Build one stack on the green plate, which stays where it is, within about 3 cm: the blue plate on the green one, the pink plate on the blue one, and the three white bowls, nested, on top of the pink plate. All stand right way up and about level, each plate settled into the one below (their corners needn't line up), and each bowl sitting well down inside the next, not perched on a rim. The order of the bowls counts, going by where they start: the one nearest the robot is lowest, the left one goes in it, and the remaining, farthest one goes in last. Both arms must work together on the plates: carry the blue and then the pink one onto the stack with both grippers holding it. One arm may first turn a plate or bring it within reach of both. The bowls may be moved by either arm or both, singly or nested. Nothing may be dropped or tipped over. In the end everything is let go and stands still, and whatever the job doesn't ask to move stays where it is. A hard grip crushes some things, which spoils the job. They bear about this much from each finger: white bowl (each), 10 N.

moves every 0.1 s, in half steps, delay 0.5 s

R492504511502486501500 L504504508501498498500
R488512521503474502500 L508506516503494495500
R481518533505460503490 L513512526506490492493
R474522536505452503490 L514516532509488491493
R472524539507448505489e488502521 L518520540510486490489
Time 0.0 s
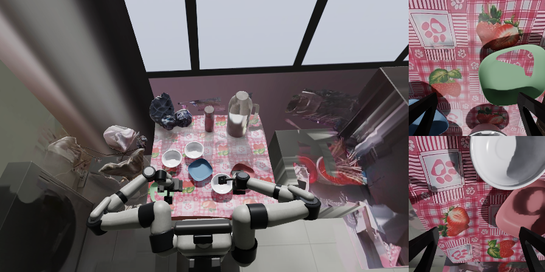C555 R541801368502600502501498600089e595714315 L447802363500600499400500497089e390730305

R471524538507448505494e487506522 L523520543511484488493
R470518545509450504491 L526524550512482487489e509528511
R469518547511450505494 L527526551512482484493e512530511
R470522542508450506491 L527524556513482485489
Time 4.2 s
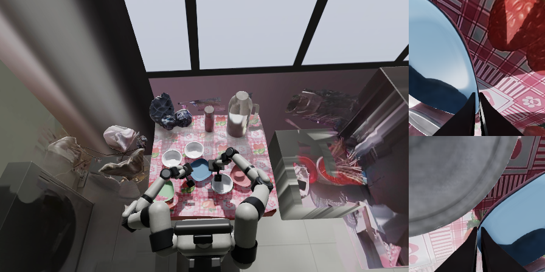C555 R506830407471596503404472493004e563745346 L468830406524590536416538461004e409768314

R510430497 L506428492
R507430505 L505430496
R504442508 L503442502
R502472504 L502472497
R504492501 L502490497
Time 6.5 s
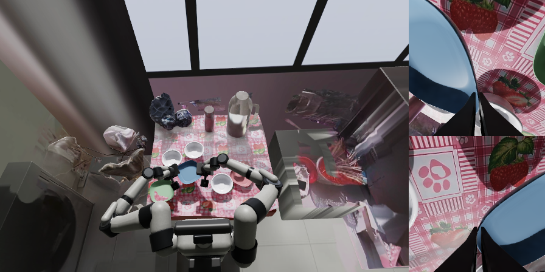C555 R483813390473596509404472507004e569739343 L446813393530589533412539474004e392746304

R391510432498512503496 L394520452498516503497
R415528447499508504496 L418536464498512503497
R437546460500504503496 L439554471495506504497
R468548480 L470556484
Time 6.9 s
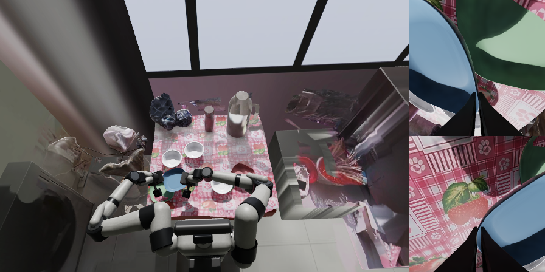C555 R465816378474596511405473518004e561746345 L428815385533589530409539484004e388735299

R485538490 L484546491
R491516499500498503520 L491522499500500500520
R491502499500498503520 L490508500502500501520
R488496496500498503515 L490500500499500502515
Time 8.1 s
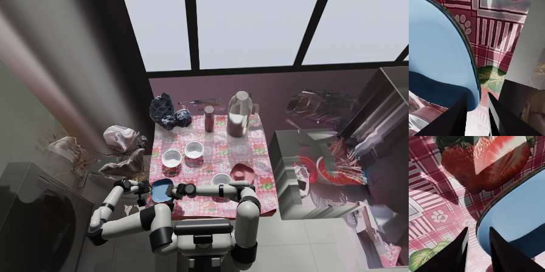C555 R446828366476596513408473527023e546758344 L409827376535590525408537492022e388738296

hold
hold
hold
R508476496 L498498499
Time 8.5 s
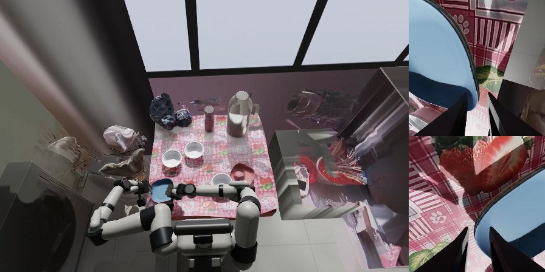C555 R445827365475596513408473527023e545758344 L409827376534590525408537492022e388738296

R515452493 L498494499
R559450503501504498500 L497492498
R606466517504510498500 L497488498
R642490528505516496500 L500486497
R648500530505518496500 L501484498
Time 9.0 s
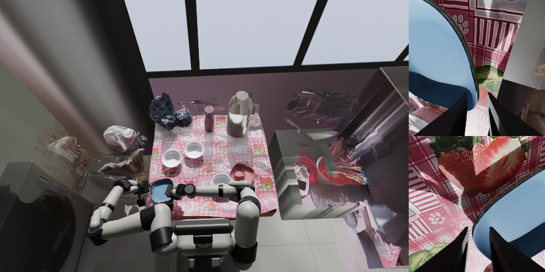C555 R445827365475596513408472526023e546758344 L409827376535590525408538492022e388738296

R649502525505516496500 L498482496
R649502522505516496500 L497482493
R649502522505514496500 L495478494
R646500518504514498500 L496478492
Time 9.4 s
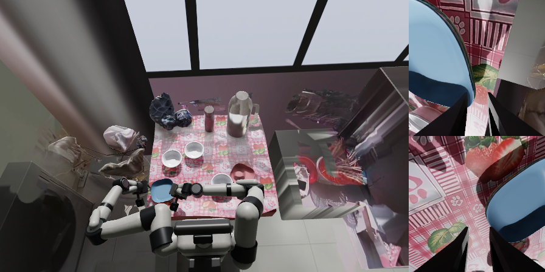C555 R456817364473595515409470527023e558752343 L407826375534591524407537492022e387736297

R646498518504514498505 L491474491
R648498520507514497505 L486470492
R647496521507516497505 L479468495
R644494519506516499500 L478468497
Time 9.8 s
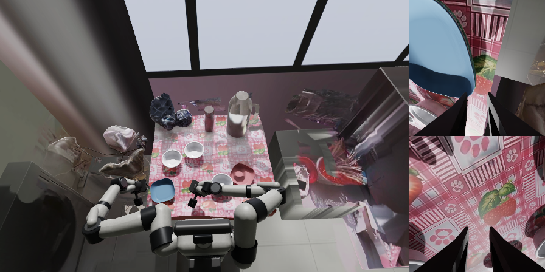C555 R483817369475594522412468535023e578741334 L406821375534591525407537493022e387730297

R643492521506516499500 L481472496503500500506
R647492524507516497500 L481476496503498500506
R648492527507516497500 L482480497502498501504
R646494523507516497500 L483480500
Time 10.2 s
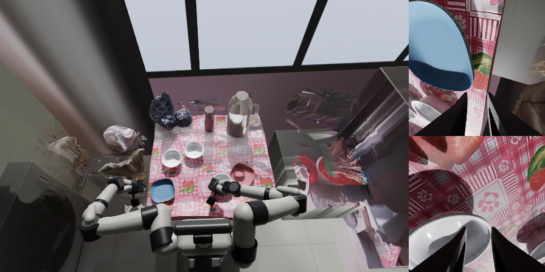C555 R514817373477593529415466541028e592726320 L402816373534591525407537493022e387721298

R637502521506514499500 L484482501
R630510517503512500500 L486486500
R597514512503508500500 L490490497
R566518503 L491492499
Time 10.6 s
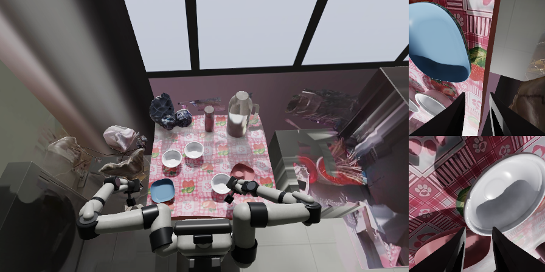C555 R541817377479592534420464547029e597716310 L399811371535590525407537493027e388715298

R529510501 L494496501
R512502504 L496498502
R499496504
R498496503
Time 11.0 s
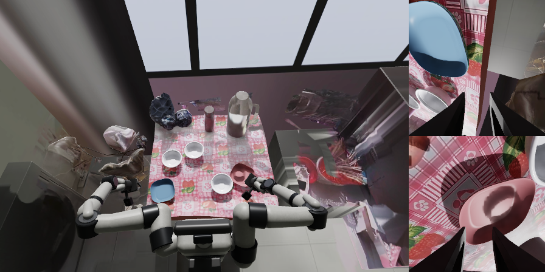C555 R566818381482590539423462552029e598712305 L397808371535590525407537493027e388712298

R498496503
R498498503
hold
hold
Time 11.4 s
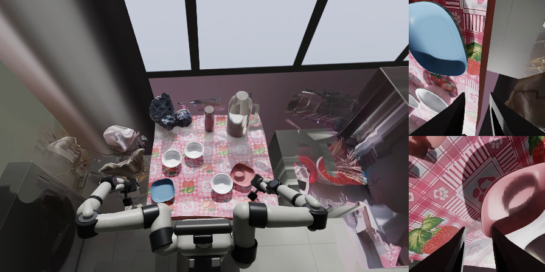C555 R570820381482590539423463552029e598712305 L396808371534590525407537493027e389711298

hold
hold
R495514507
R492530514500498500500
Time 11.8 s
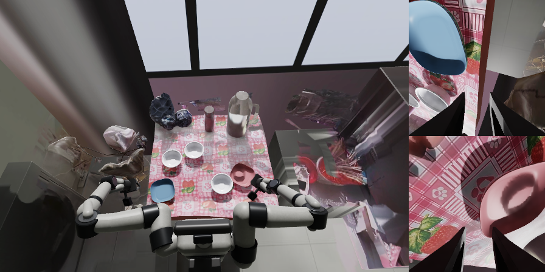C555 R570819381482590539423462552029e598713306 L396808371534590526407537493027e389711298

R490544517
R488548516
R490540515500498500495
R492532514500498500495
R500516507500500500473
R500506500500500500476
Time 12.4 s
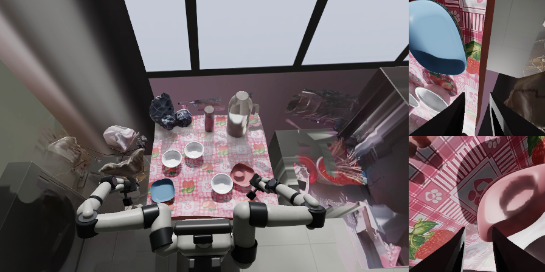C555 R568824384481590539423462551029e598716308 L396808371534590526407537493027e389711298

R503502500501500498491
R503502500
R504504498
R502502497
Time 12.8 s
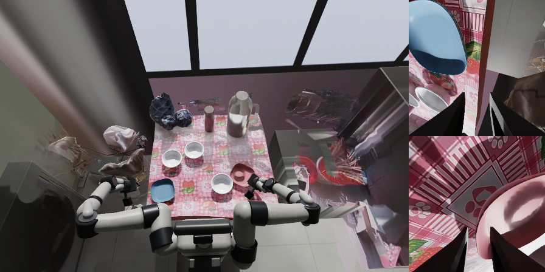C555 R567830386481590539422462550009e597721312 L396808371534590526407537493027e389711298

R514492505
R526482511
R522454511
R519428508
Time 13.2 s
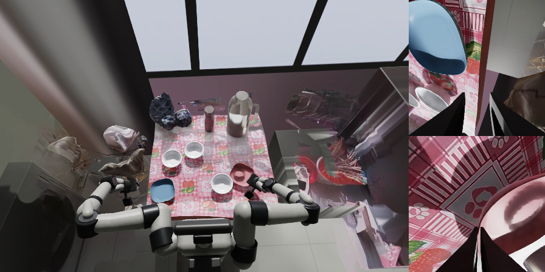C555 R567830387481590539422462550003e597721312 L396808371534590526407537493027e389711298

R513426509
R511444505
R508472499
R504488498
R503496500
R503496500
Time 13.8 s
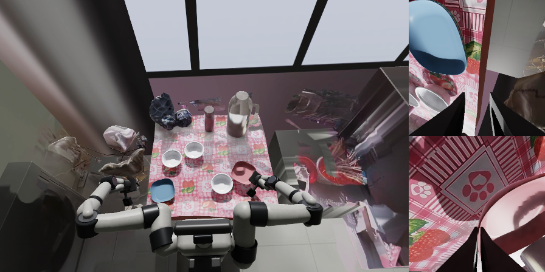C555 R569822388481590539422462550003e598717310 L396808371534590526407537493027e389711298

R504496498
R503496500
hold
hold
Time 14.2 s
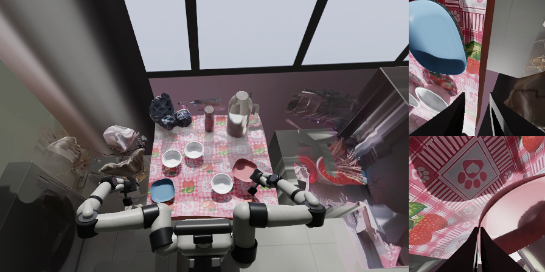C555 R570817388481590539422462550003e598713308 L396808371534590526407537493027e389711298

hold
R495500514500490500498
R492500529500480500498
R484498557503464500498
R470500570502454501498
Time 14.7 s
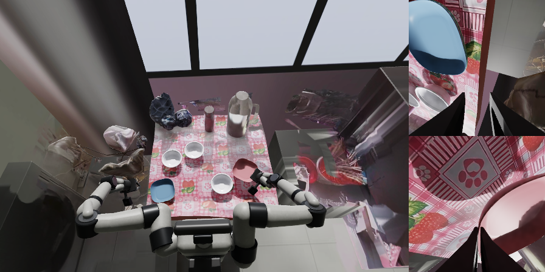C555 R570816388481590539422462550003e598713308 L396808371534590526407537493027e389711298

R462508574500452503498
R456514572499452504498
R455526559499460504498
R456534547499470504498
R461548527498482503498
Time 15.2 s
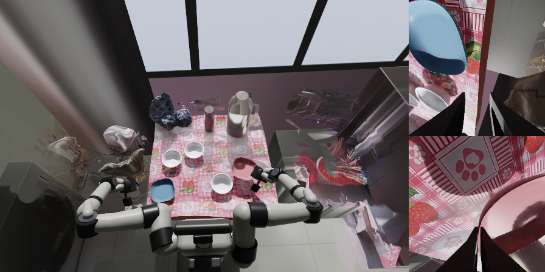C555 R570815397475591534412464532003e595718315 L396808371534590526407537493027e389711298

R470556518499490502498
R477558508498494503498
R481556506
R483534503
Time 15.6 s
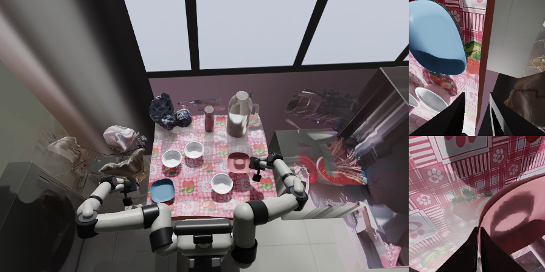C555 R565817409467590527407463508003e589728327 L396808371534590526407537493027e389711298

R487514501
R494502501
R496502502
R496502502
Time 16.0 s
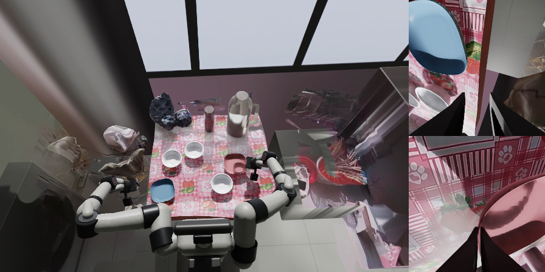C555 R562826413465590524407463502003e583736334 L396808371534590526407537493027e389711298

R496502502
R496502502
hold
hold
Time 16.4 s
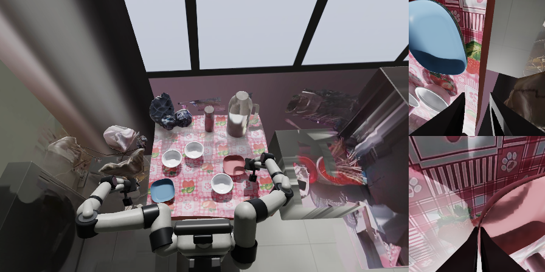C555 R560830412464590523407462502003e581739336 L396808371534590526407537493027e389711298

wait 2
L535502513498502499500
L570504525
L603506531495504497500
L603508527494504498500
L600506529497504498500
L601504528497506498500
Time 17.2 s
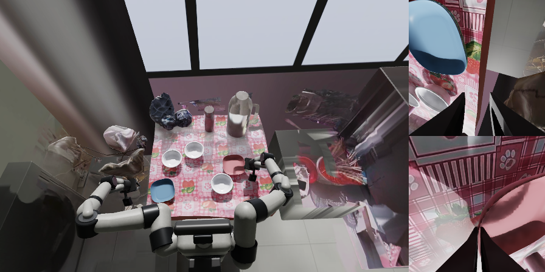C555 R560829413463590523408462502003e581739336 L396808372533591526407536492027e388713298

L602502533497506498500
L605498535498506496500
L611498540498504496500
L614500544498504499500
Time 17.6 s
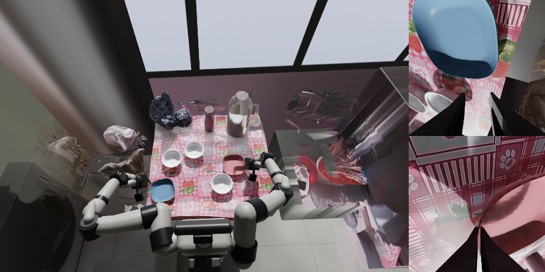C555 R560829413463590523408462502003e581739336 L412809377534591523407536491027e387722299

L627496549498506499500
L633494551498506499500
L635494555500504497505
L635494555500504497505
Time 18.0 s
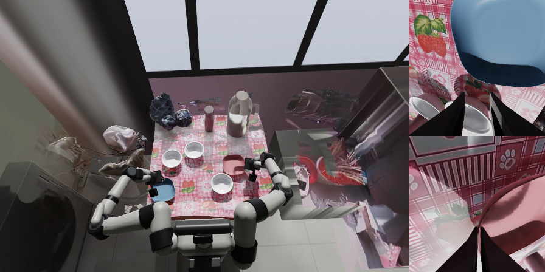C555 R560829413463590523408462502003e581739336 L432811383535592519407537492027e390739302

L635496552498504499500
L636496550498504499500
L635494552498504499500
L633498551498504499500
